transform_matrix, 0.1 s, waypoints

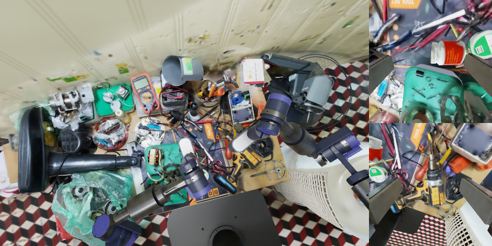R 466 -163 219, 0 0 -100, 34 -94 0, 73. L 473 35 127, 12 -12 -98, -99 -1 -12, 89. Camera 461 77 1141, 14 -5 -99, -31 -95 0
right matrix: 0.940 0.342 0.005 0.466 0.342 -0.940 0.005 -0.163 0.006 -0.003 -1.000 0.219; gripper: 0.073
left matrix: -0.004 -0.992 0.123 0.473 -0.993 -0.011 -0.122 0.035 0.122 -0.122 -0.985 0.127; gripper: 0.089

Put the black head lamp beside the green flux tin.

right matrix: 0.940 0.341 0.001 0.465 0.341 -0.940 0.004 -0.163 0.002 -0.003 -1.000 0.217; gripper: 0.072
left matrix: 0.307 -0.902 0.304 0.620 -0.930 -0.352 -0.108 0.086 0.204 -0.249 -0.947 0.106; gripper: 0.087
